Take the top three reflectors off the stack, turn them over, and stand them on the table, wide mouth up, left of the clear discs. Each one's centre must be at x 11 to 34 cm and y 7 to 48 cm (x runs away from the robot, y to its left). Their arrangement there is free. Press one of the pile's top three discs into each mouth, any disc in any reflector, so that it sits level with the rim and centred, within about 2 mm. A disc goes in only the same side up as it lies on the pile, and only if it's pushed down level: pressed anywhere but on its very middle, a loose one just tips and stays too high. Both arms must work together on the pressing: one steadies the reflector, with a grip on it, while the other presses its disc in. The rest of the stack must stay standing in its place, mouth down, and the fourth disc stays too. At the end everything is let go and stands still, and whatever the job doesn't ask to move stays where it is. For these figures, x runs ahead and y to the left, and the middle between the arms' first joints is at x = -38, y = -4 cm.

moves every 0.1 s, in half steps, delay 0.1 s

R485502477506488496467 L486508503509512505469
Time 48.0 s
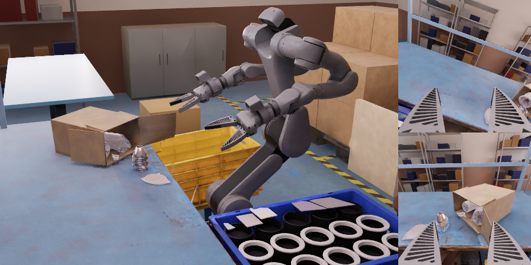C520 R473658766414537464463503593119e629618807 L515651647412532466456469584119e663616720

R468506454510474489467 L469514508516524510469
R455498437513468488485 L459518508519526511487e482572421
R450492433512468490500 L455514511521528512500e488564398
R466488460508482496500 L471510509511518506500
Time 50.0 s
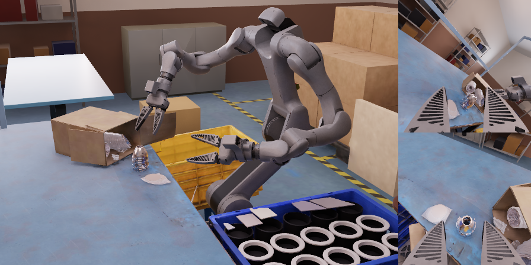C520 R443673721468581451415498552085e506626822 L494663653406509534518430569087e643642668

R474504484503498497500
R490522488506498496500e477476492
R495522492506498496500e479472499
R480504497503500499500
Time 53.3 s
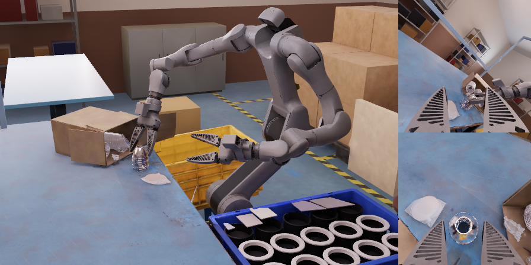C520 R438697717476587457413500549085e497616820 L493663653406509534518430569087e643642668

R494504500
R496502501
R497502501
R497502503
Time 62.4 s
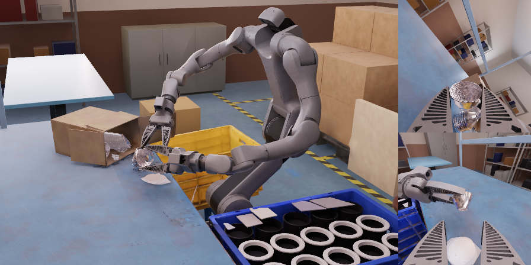C520 R455679687482553417402500522082e511625831 L449678662410511542512414549071e605643644

R496532492525502494500 L490522486462502510500
R497532490525500494500 L491520484462500510500
R497532490524500494500 L490522486462500510500
R497532490524502494500 L491524488462500510500
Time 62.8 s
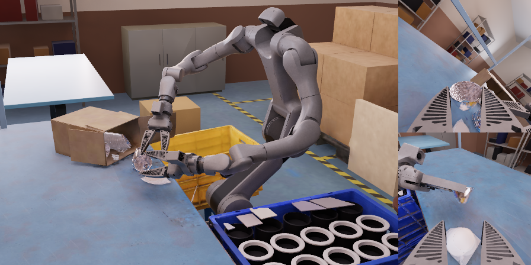C520 R454686687483568428403501523082e504625821 L447684660410517540517430570071e604642642

R499534491525502496500 L492524486462500510500
R501532492525500496500 L494524487463502508500
R503532492524500494500 L493524489463502508500
R500532494524500494500 L492526486461500509500e498504506
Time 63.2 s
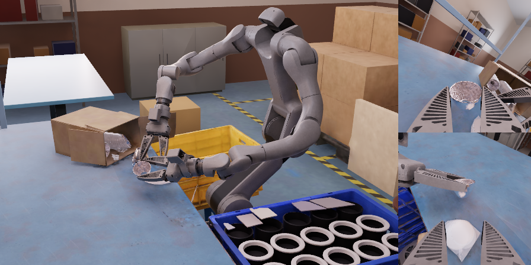C520 R453695687485581443403500525082e498625807 L446690659409522535523455587071e604641642

R503538492518500496500 L494526487462500510500e499506508
R503540492511500498500 L496524494468500507500
R503530497507500498500 L498518495479500505500
R503512499 L498518495476500506500
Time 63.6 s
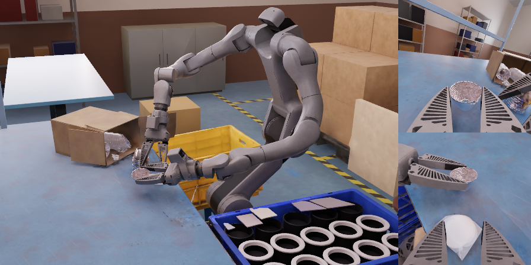C520 R453701686487586451403500526082e496624799 L445694657408524530524476594071e603642643

R503502499e490486503 L498526493468500505500
Re489482507 L499516496477500504500
R490494498 L499514496489500502500
R494496498 L501518496491500501500
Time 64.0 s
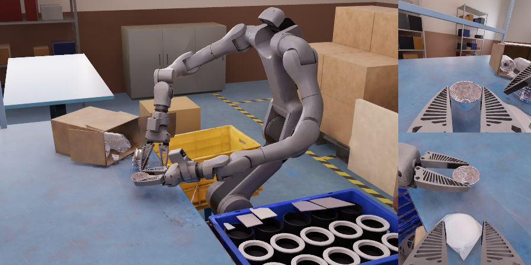C520 R454703686488587452403500525082e495623798 L444697657407526526525491596071e603642643

L501516496491500501500
L499512497493500502500
Re491484507 L499512497493500502500
Re490482509 L499512497493500502500
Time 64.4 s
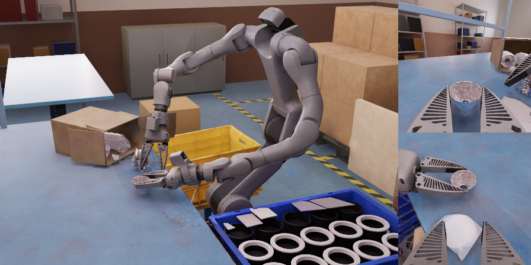C520 R454703686488587452403500525082e495622798 L445700657407526525525496597071e602643644

R489492500 L499510497493502502500
L499508497
R504504501 L499504497
R504502501 L498502499
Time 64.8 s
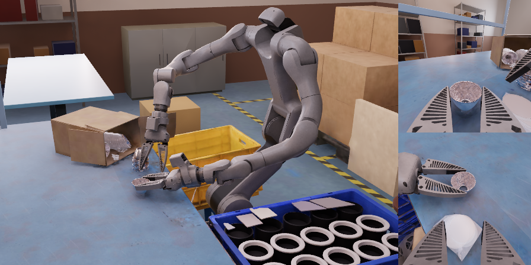C520 R453702686487587452403500526082e494620799 L445702656407526525525499597071e602643644

hold
hold
hold
hold
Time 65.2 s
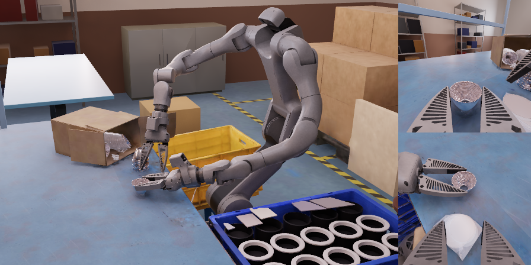C520 R454702686487587452403500526082e493620799 L445702656407526525525500597071e601643644

hold
hold
R501506498
R501510498 L500502500
R501512498
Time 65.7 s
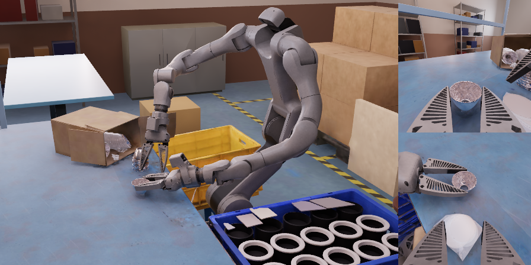C520 R454703686487587452403500526082e493620799 L445702656407526525526500597071e601643644

R503512497 L500502500
R506514496 L500502500
R508516496 L500504500
R507516498
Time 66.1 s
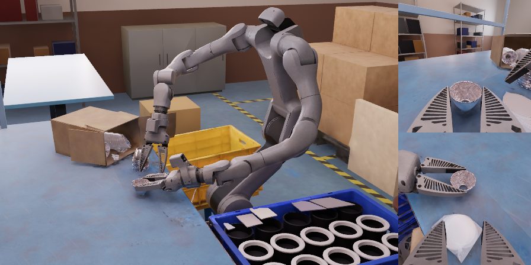C520 R453704686487587452403499526082e494621799 L445703656407526525526500597071e601643644

R507516498e499498502 L500502500
R507516498 L500502500
R498506495499498502500 L500504500
R497508497 L500504500
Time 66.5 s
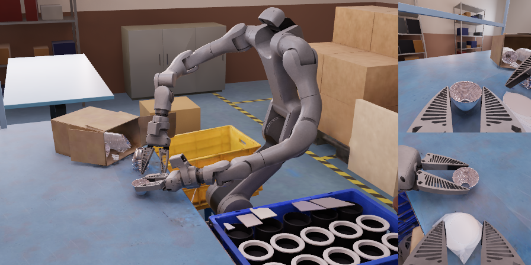C520 R454707685487587452403500525082e494621799 L445703656407526525526500597071e601643644

R501508496
R501506496 L500504500
R503504497 L500504500
R503502499 L500504500
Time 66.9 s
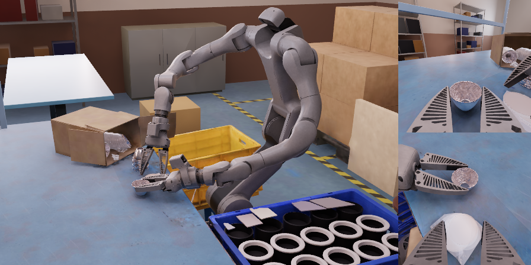C520 R454708685487587452403499525082e494621798 L445704656407526525526500597071e600643644

R503502499 L500506500
R504504499 L500506500
R503502499 L502508501
R500500500 L500500500
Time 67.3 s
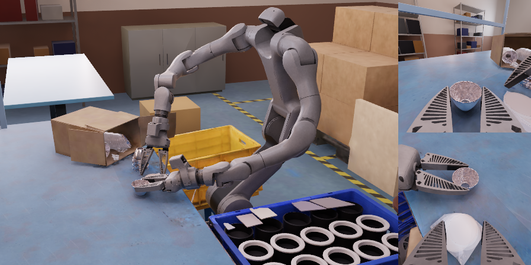C520 R454708685487587452403499525082e494621798 L444704656407526525526500597071e600643644

hold
hold
L501504498
L501504498
